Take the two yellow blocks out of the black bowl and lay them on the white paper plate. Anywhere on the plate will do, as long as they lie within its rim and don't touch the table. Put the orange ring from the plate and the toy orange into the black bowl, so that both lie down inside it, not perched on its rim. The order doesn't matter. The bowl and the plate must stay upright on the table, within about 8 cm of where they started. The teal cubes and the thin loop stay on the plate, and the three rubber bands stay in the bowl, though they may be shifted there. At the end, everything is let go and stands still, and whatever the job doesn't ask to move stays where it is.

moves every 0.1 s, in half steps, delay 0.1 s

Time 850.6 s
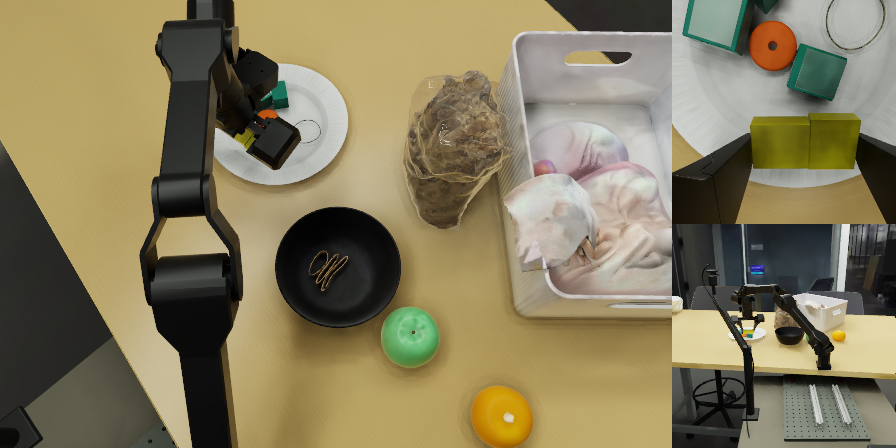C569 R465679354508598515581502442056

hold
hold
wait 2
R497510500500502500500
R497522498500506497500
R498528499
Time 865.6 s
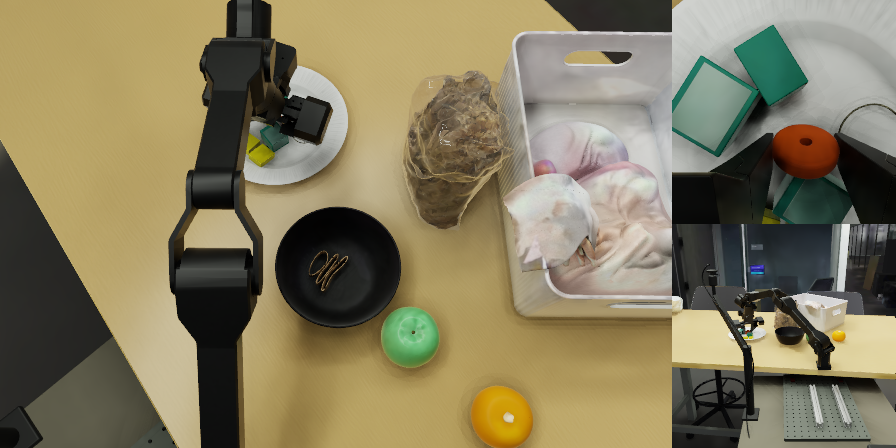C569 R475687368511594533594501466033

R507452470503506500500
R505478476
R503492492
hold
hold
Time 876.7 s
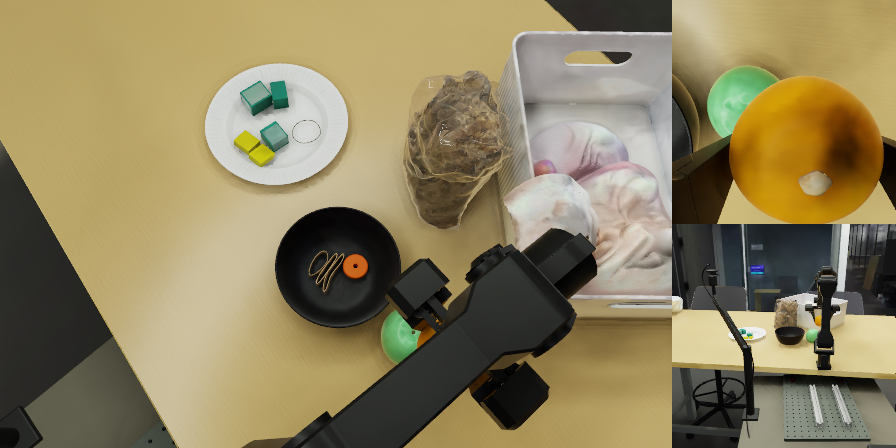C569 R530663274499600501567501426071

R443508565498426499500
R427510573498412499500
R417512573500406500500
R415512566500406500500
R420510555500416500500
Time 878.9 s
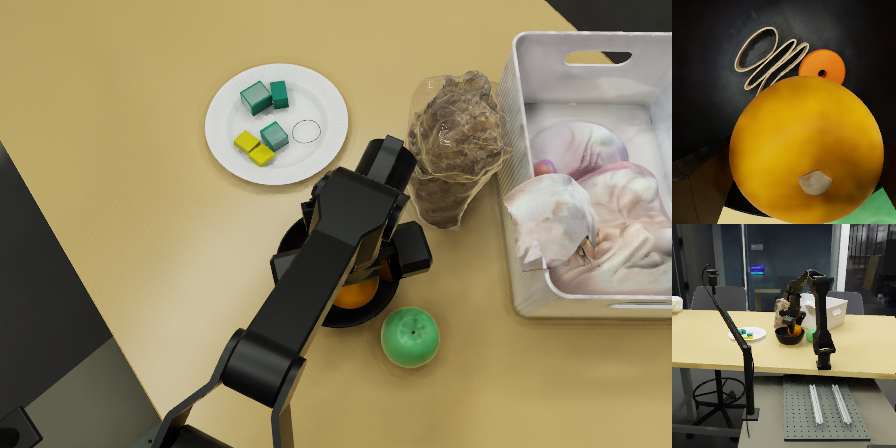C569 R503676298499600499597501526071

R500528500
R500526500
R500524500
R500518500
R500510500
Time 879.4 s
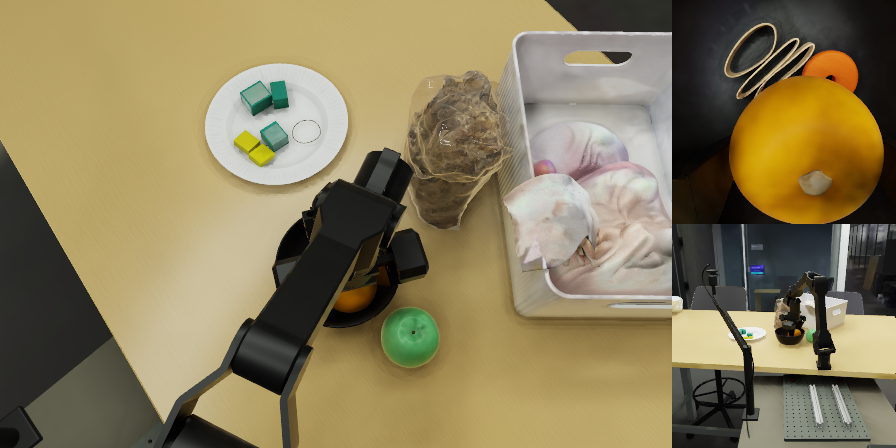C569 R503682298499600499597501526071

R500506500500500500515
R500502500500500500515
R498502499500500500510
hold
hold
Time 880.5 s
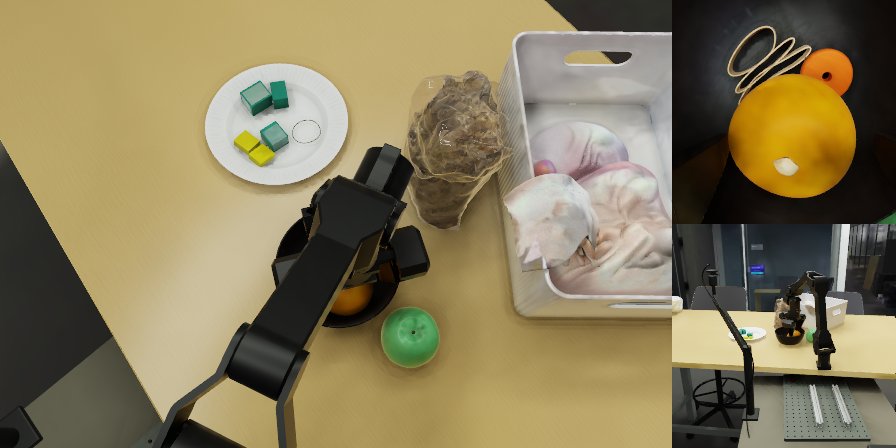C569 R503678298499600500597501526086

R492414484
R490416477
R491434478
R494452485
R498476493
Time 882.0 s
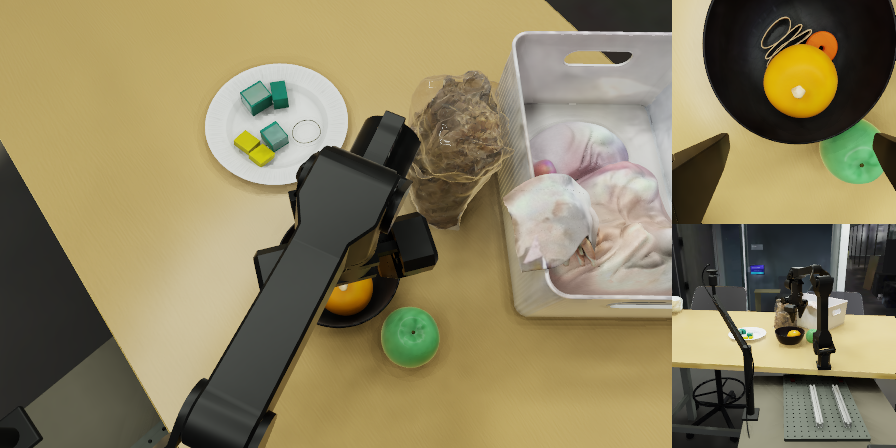C569 R501657294499600500597501526086

hold
hold
hold
hold
hold
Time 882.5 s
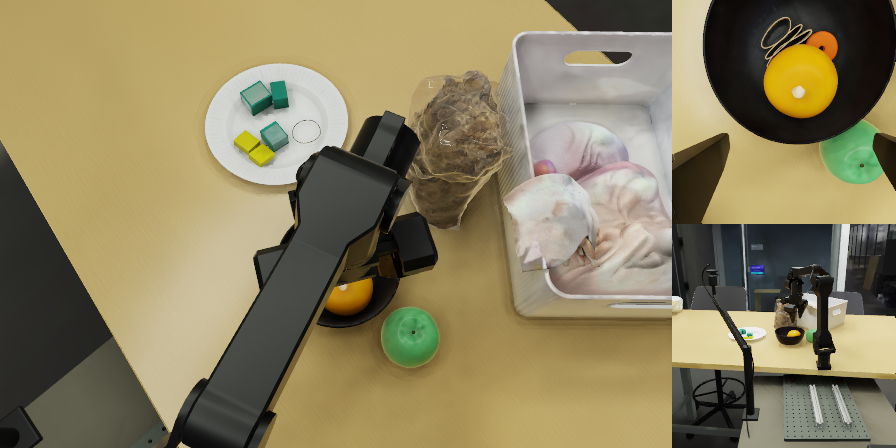C569 R501657294499600500597501526086

done
